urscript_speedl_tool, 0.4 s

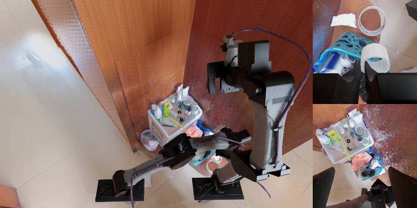R 218 488 424, -14 63 77, 98 0 18, 87. L 324 950 316, 27 96 -6, -48 8 -87, 6. Camera 1160, -2 82 57, 100 2 0

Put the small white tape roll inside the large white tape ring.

speedl(in_tool([0.000, 0.000, 0.000, 0.00, 0.00, 0.00]), a=5) # right
rq_move(0) # right
speedl(in_tool([-0.001, 0.007, 0.109, 0.08, -0.02, 0.05]), a=5) # left
rq_move(255) # left
